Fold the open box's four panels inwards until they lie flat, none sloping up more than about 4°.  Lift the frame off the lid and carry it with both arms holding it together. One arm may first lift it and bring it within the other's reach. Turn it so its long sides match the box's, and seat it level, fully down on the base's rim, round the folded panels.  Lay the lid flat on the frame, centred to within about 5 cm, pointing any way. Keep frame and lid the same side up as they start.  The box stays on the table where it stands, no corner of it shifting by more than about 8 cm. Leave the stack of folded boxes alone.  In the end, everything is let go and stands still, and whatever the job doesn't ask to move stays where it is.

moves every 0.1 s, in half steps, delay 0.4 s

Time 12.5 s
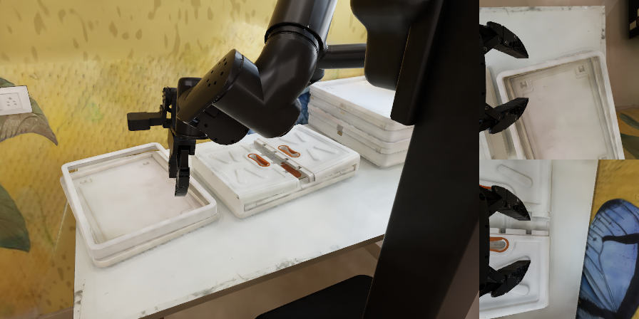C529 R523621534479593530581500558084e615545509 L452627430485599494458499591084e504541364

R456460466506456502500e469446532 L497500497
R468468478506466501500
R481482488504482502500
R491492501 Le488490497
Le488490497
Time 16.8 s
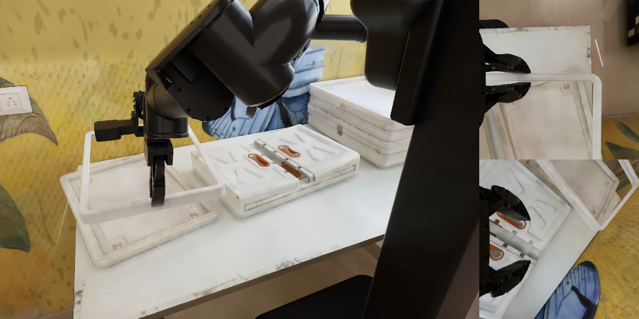C529 R508606522463591517542500591084e609532518 L448623415487599496471500596018e499523353

L497498497500530500490
L496500498500530500490
L497498503499530502490
L498498504499530502490
L500498511500530500490
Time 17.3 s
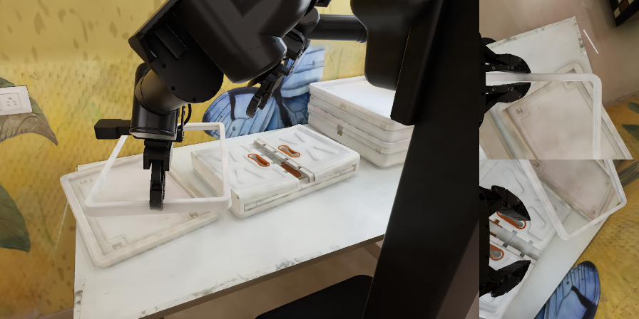C529 R508606522463591517542500591084e609532518 L449623412486599499495500600018e496517351

L501500513498530499490
L499500517499530502490
L501500518500528500490
L504498517500522500490
L499498517500518500490
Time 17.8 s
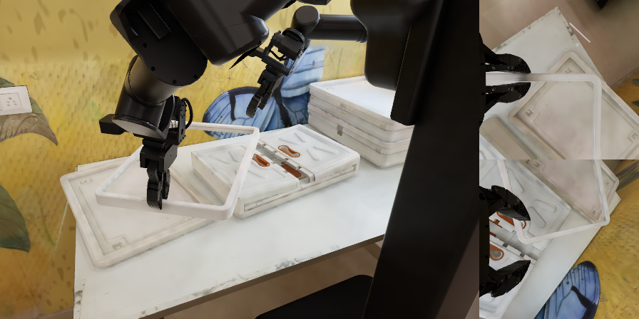C529 R508606522463591517542500591084e609532518 L449623414487599503525500597018e490512353

L502500510500510500490
hold
hold
hold
hold
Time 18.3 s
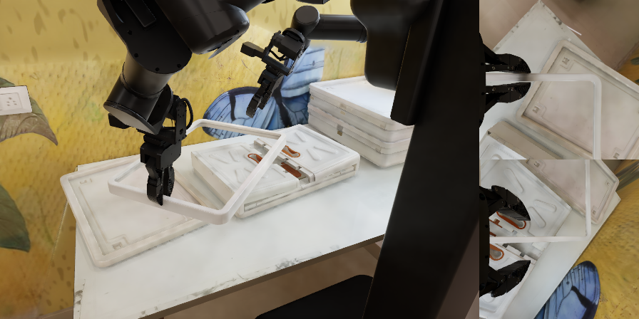C529 R508606522463591517542500591084e609532518 L450623418487599506542500591018e486509356

R498522499500500500473
R498546499500500500473
R500570496499500497478
R499580493499498497491
R501560494
R503540493
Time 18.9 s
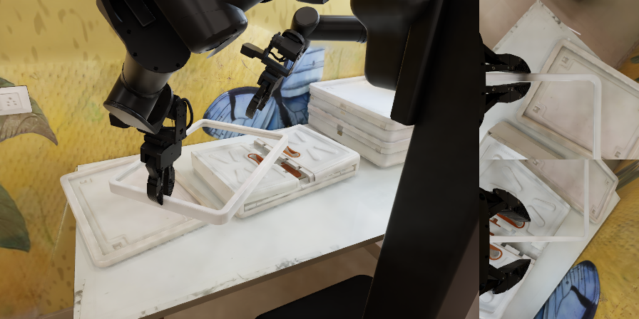C529 R508608523462591517542500591073e608532517 L450623418487599506542500591018e485509356

R501518494
R501508494
R498502495
R498500495
R498500495
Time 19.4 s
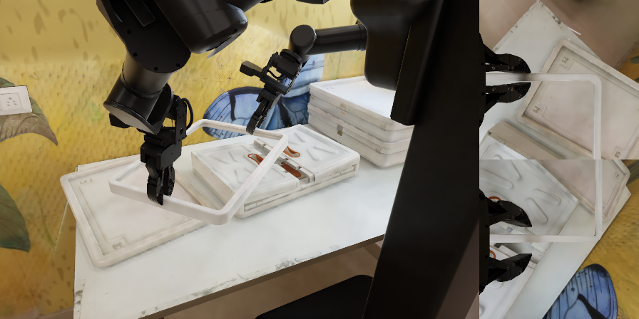C529 R508622522463591517541500591058e606535514 L450623418487599506542500591018e485509356

R500500496
R500500496
R500500496
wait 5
R498500499500500500460
R498500499500500500460
R500500500500500500460
R498500499500500500469
R498500499500500500480
R499500502500500500482
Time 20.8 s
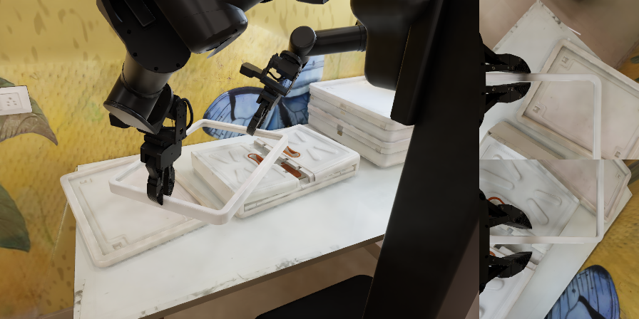C529 R508622522463591517541500591031e606535514 L450623418487599506542500591018e485509356

R499500502500500500482
R499500502500500500482
R530500506500506500490 L506500518500506500490
R558500512500512500490 L513500536500512500490
R594504519500520500490 L523500564500522500490
R615504521500526500490 L527502579500526500490
R628506520500528500490 L533502590500528500490
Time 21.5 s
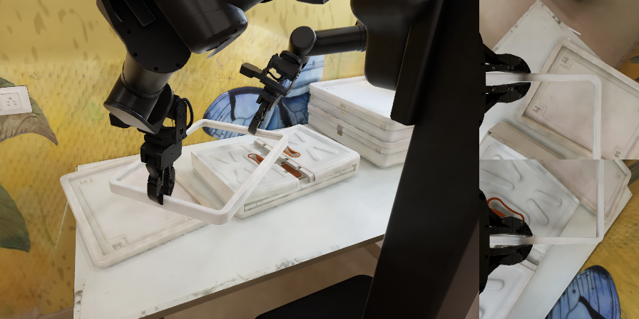C529 R509622522463591517542500591018e611537514 L450623419488599506543500590018e484509358

R629504518500528500490 L537504592500528500490
R626504515500528500490 L540502595499528502490
R624504514500528500490 L543502592502528501490
R575502508500516500490 L523500558500518500490
R573504503498516499490 L520500550497518501490
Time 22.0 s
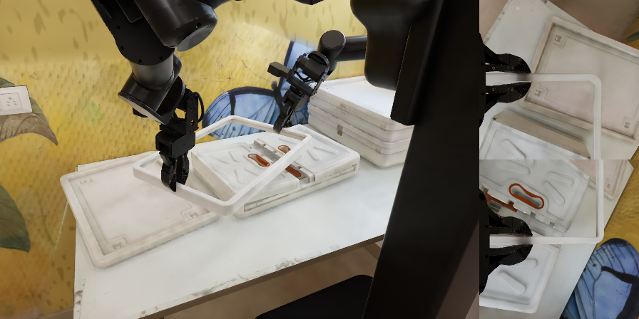C529 R534623525467591524559500581018e632542515 L457623436489599508559500581018e475508368

R547500503500512500490 L514502539497514503490e534602476
R579506508501518498490 L533508566497522503490e568692442
R595504506500522500490 L541510576497524501490e586740432
R613504511500526500490 L547506609499530502490e595758460
R597504518503524497490 L540508611498528504490e599762473
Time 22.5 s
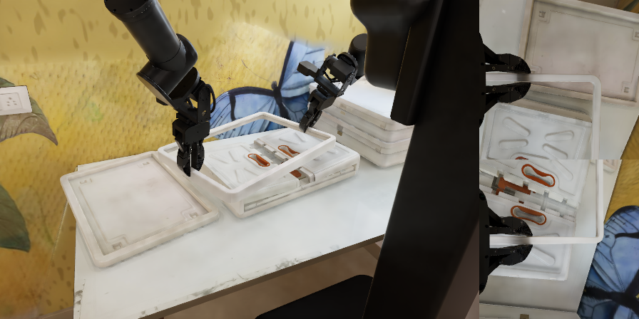C529 R558624528472591529573500568018e656542511 L465623456491599512573499568018e460496393

R583504520504520495490 L538512603498524504490e605764479
R552504520504512495490 L525512574498516504490e605744462
R529502519504506495490 L515512546499508502490e604722451
R511500515 L506510522e599696442
R505500509 L502508505e592668442
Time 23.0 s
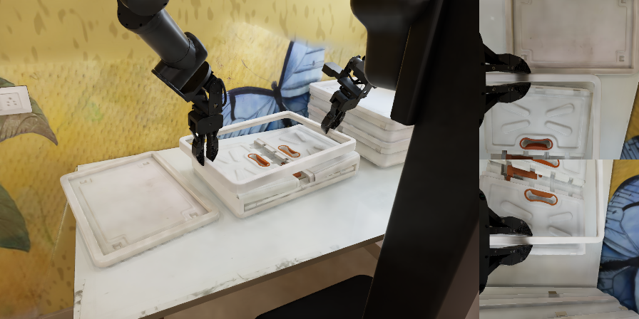C529 R577624527476592532584503555018e671538506 L473623470493599512584499555018e460505401

R498500504 L499508493499494497490e583638444
R494498499 L492508477498490495490e568602448
R489496495 L492510468498488495490e549564458
R491496496 L493510475497492497490e524526475
R496498500 L495504491
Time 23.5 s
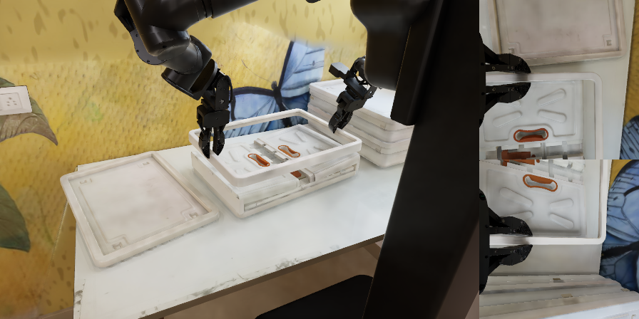C529 R582625530480592535586499552019e674537505 L476623480490599513588502548018e465522401

L496500498
hold
hold
hold
hold
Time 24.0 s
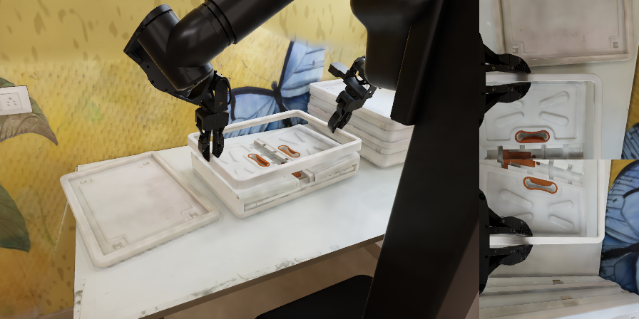C529 R581624529479592534585500552018e674537505 L475625476493599512586500552018e472533396

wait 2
R502506501499500497490 L497514501499500497490
R503512499497502497490 L497526503498502495490
R503516499 L498530504
R503516499502500496490 L499526502e486486512
R503516499 L499524497501500498490e483478508
R500516496 L498518495
R502514494 L500518496
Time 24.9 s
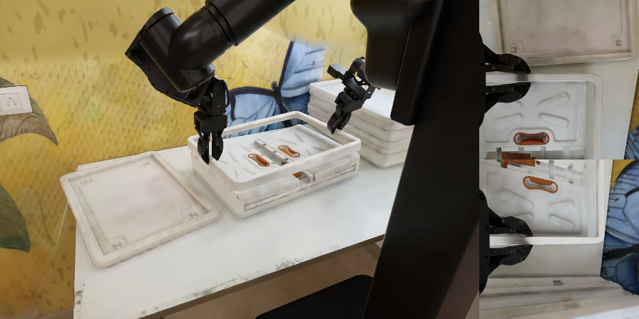C529 R581626529480592533586500552018e673538505 L475628477495599511586498551018e472533398

R504512495499500497490 L499518497
R505510498 L501514498e491488507
R506506501 L502508501e488484508
R508504501 L505502504
R512504503 L507502505
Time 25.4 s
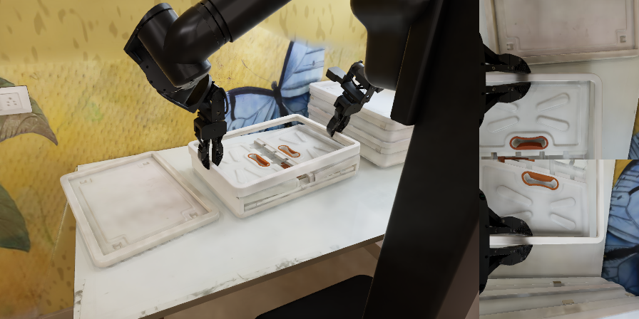C529 R581629529481592534585498552018e671539505 L475633477496599512586497551018e471532400

R510508502 L506502502
R506510501
R506514501499502502490 L502502501
R507516499 L503504499499500502490e493490506
R505520498 L501508498e492490508
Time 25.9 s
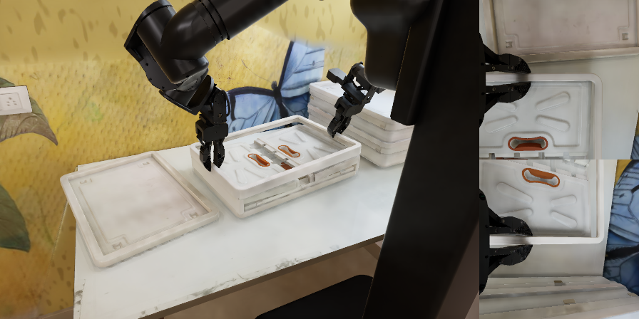C529 R582630530482592534585498552018e672539505 L476634477496599511586497551018e470531401

R502522496497500501490 L497508497499500502490
R502516496 L497506497
R503508497 L499504497
R503504497
R503504497
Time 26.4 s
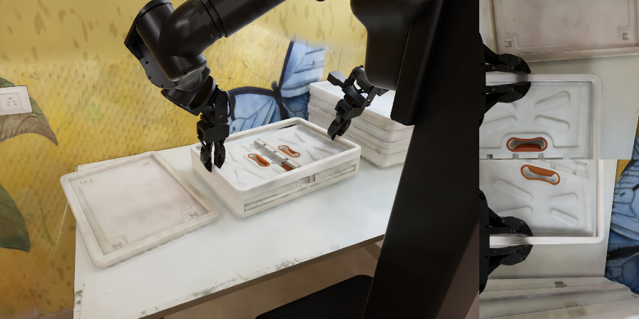C529 R582633530480592533585500552018e672539504 L476635477495599511586499551018e469530402

R503504497
R503502499
hold
hold
R503500499501500498540 L500500500499500502533
R503500499501500498540 L500498500499500502533
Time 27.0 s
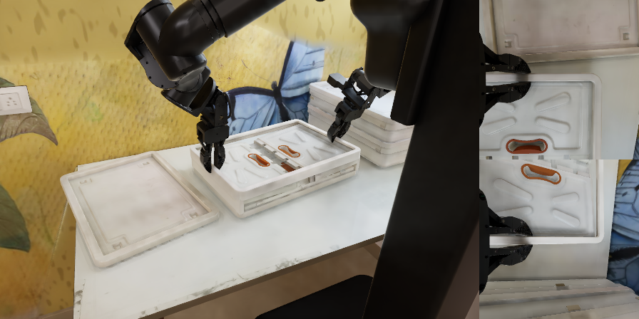C529 R582634530480592533585500552018e672539504 L476635477495599511586499551018e469530402

R501498498500500500540 L502498501500500500529
R497496497499500502540 L507496503501500498513
R497474497499500502540 L508476501
R497450497499500502540 L506456501
R493416501501498503529 L484444513
R492394503501498503516 L465442522503500499500e479462508
R497378507505498504507 L431468540506496502500e483476525
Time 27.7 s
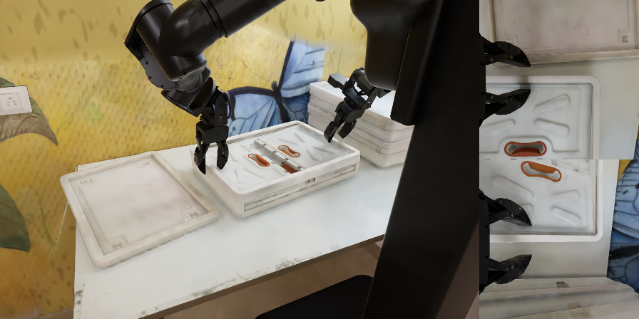C529 R583633530481592533586499551076e673538505 L475634477493599510585500552050e468529403

R503372512506500507500 L411498545505494504500
R532376522516500513500 L409514544504492502500
R555380534527498518500 L412514547504492500500
R563410525524498515500 L429512539504494502500
R552434516520498513500 L449508533
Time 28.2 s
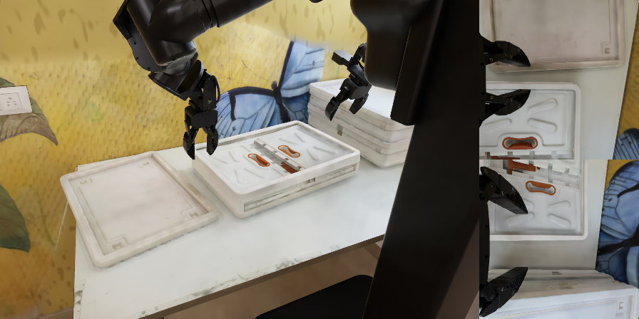C529 R585609530481592534586499551105e680527506 L462626482491599512584501554050e465524405

R529466504510500507500 L479504519
R511490494 L498500510
R496498494 L509500504
R497498497 L509500504
R497498497 L509500504
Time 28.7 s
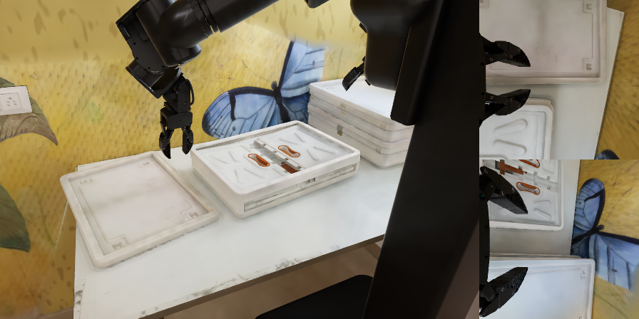C529 R597588537470581551586499551105e695508503 L445629490489598514582501558050e466526415

R497498497 L509500504
R494498498 L511500505
R494498498 L511500505
R496498498 L507500503
R496498498 L507500503
R496498498 L507500503
R496498498 L507500503
R496498498 L507500503
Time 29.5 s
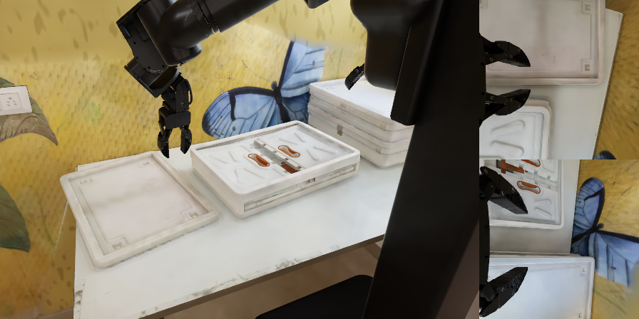C529 R597588537470581550586499551105e696506502 L445629490489598514582501557050e466526416

R496498498 L506498502
L504498502
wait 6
L500522500
L500546500
L501576498
L502594496
L502592494
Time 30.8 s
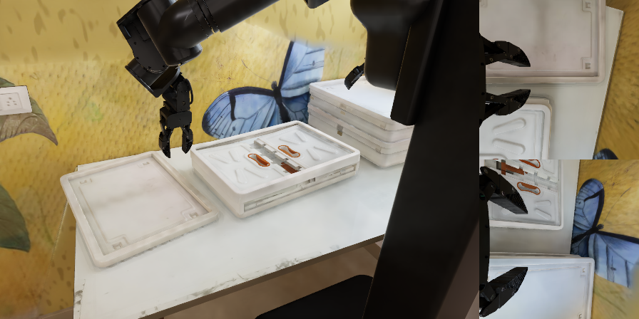C529 R596588537470581550586500552105e696506502 L446630491490598514582500557050e467528417

L500580496
L497552497
L497532497
L494514498
L498504499
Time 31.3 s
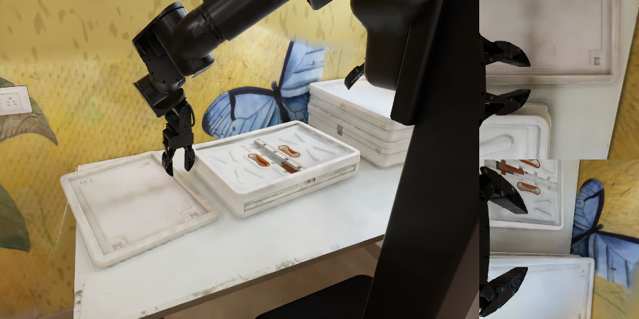C529 R596588537470581550586500552105e696506502 L447648491490598515582500557050e471533423

hold
hold
L498502499502498501460
L498502499502498501460
L498502495499500502460
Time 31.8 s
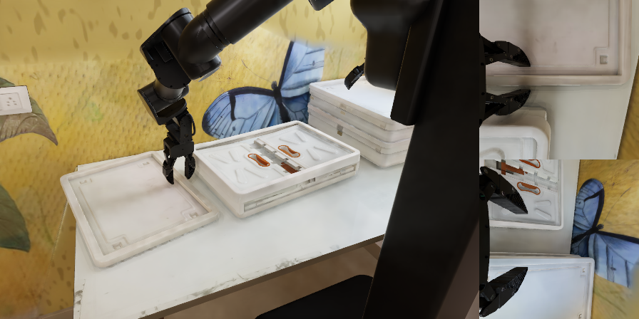C529 R596588537470581550586500552105e696506502 L446653491490599514582500557050e474536427

L498502495497500501474
L498502495498500499474
L498502495500500500474
L500480496
L500458496
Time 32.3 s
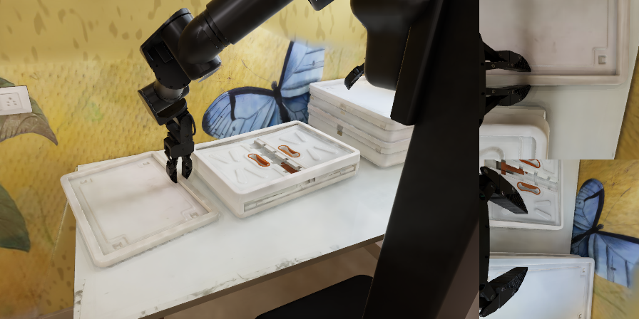C529 R596588537470581550586500552105e696506502 L446653491490598515582500557027e474536426

L494428499
L494412499
L493402501
L494400499
L529410497499510502490
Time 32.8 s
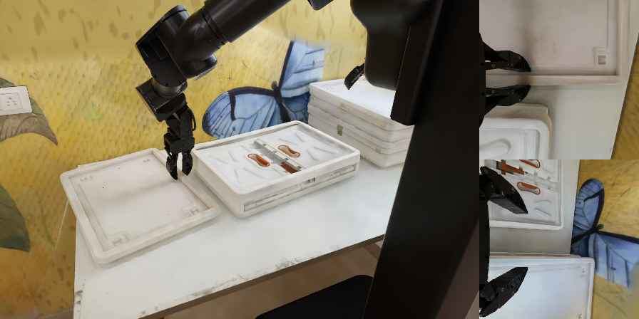C529 R596588537470581550586500552105e696506502 L447646490491599514582499557027e471533422

L563422496499520502490
L609460490500534500490
L626490484502540501490e493486475
L638506478500544500490e497492486
L632506476497544501490
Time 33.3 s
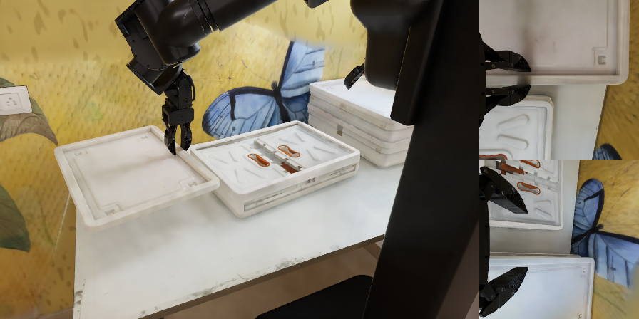C529 R596588537470581550586500552105e696506502 L451624490491598515584500554027e465525414

L622500480499542502490
L622502478500544500490
L623504472500544500490
L618504472500542500490
L612504478500542500490e508516527
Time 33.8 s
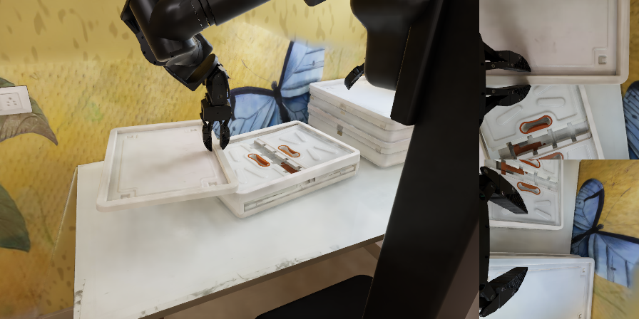C529 R596588537470581550586500552105e696506502 L485621486496598517598500518027e465524409

L602502485500544500490e510516537
L593498490502544501490
L593500490503542499490
L592502487501542498490
L588500488500544500490
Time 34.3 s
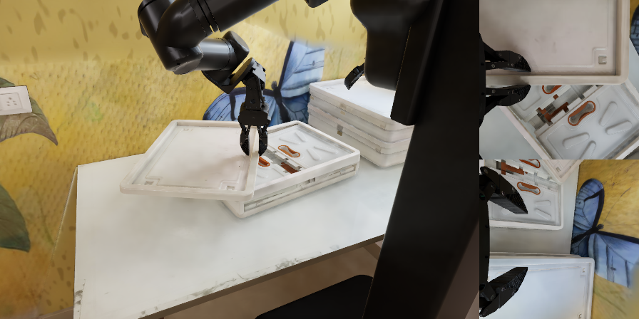C529 R596588537470581550586500552105e696506502 L513623479503599516598500480027e468530414

L582500492502544501490
L579500494502542501490e521508563
L573500497502540501490e519498571
L567500500502540501490
L551500502502534501490
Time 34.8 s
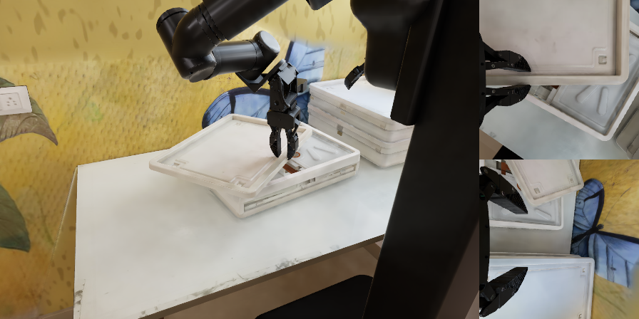C529 R596588537470581550586500552105e696506502 L533623476509599514586500448027e473535424

L538500503502526501490
L517500507502514501490e503484534
L507498505e497484523
L495498507
L498500506
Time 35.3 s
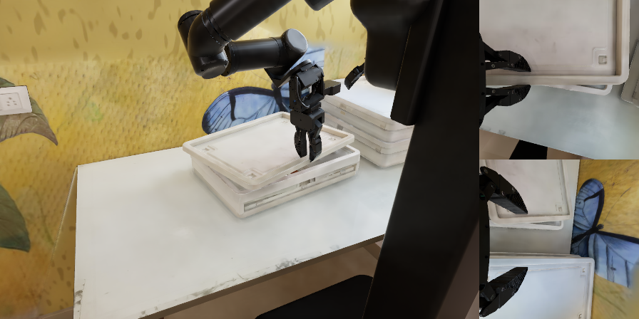C529 R596588537470581550586500552105e696506502 L550624474514599510563500422027e479537438

L498500506
L498500506
L499500506
L499500506
L498500506
L498500506
L498500506
L499498506
L499498506
L501512507
L502526510
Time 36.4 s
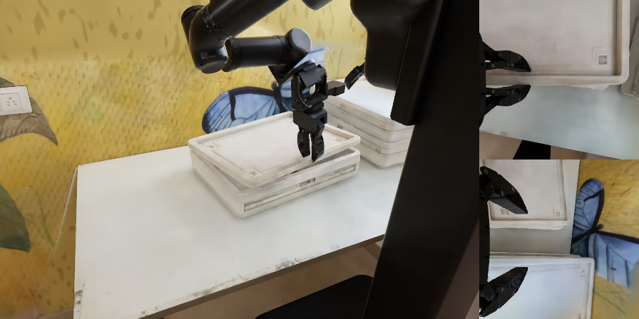C529 R596588537470581550586500552105e696506502 L551624474514598510561499421027e479535441

L504534506500498500490
L504534502e504498511
L501526503e502494512
L498518506
L498508506
hold
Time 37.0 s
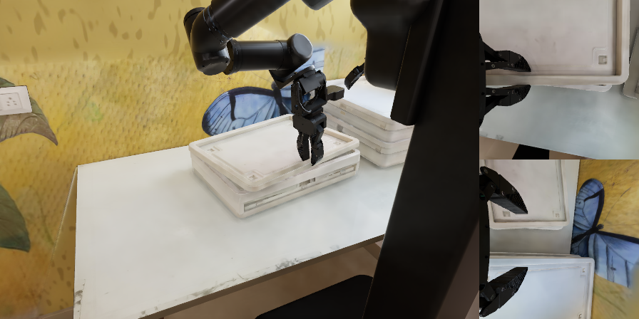C529 R596588537470581550586500552105e696506502 L552628475514598510561499421027e480536442

hold
hold
L500502500500498500540
L500500500500498500540
L500498500500500500540
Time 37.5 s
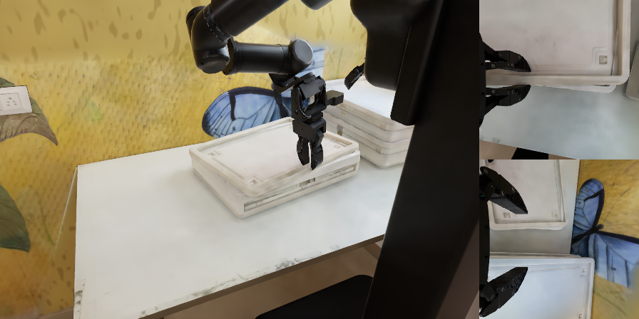C529 R596588537470581550586500552105e696506502 L552631476514598511562500421027e480536443

L500498500500500500540
L501480498500500500540
L500462500500500500534
L474442495509492495521e455460472
L446432488515484489509e424440428
L410440470522476485500
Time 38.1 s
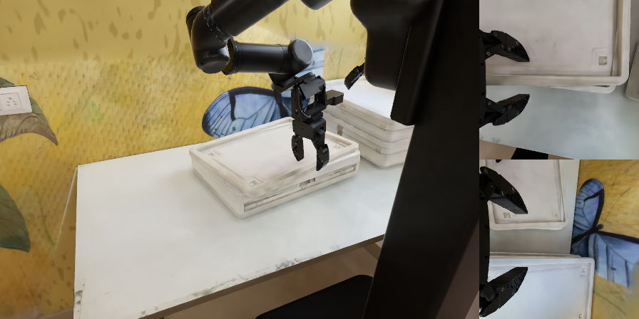C529 R596588537470581550586500552105e696506502 L552630475514599510562499421084e478534440

L398448465526472481500
L388454452527468479500
L392456447527468477500
L394460444525468478500
L393464445522468479500
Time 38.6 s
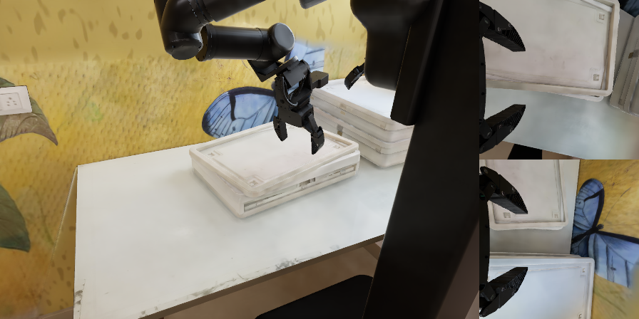C529 R596588537470581550586500552105e696506502 L536615473521594528574504432106e467519419

L410474457518474484500
L423484462511478489500
L462492477505488493500
L484502487
L502502496
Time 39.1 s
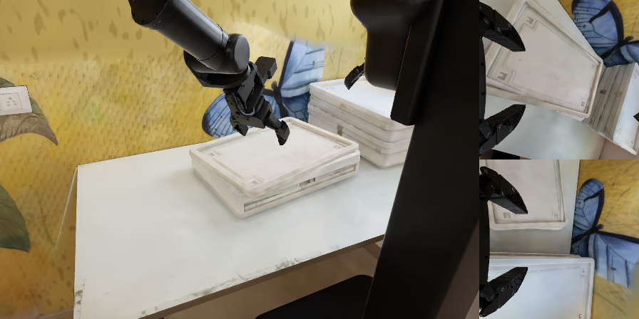C529 R596588537470581550586500552105e696506502 L511604464527578556589502455106e464494380

L502502496
L500502496
L500502496
hold
hold
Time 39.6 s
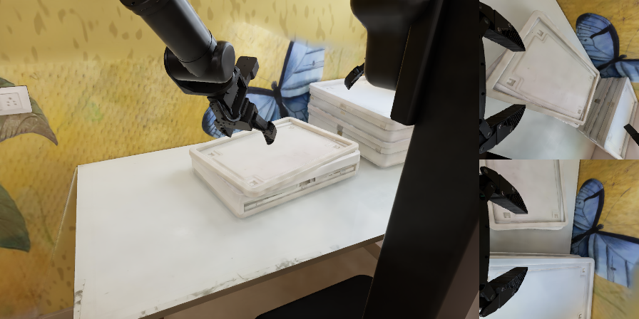C529 R596588537470581550586500552105e696506502 L506603462526576559591500459106e467488374

hold
hold
hold
hold
hold
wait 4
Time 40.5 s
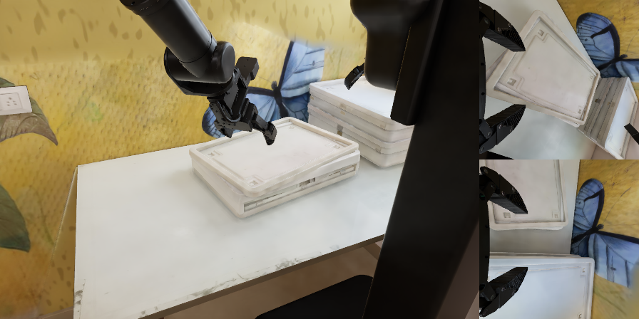C529 R596588537470581550586500552105e696506502 L506603461526576559591500459106e467488374

hold
hold
hold
hold
hold
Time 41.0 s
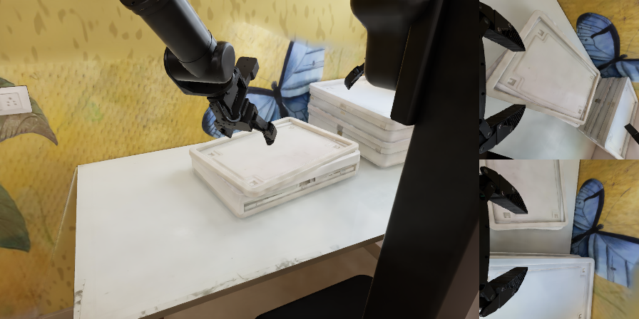C529 R596588537470581550586500552105e696506502 L506603461526576559591500459106e467488374

done
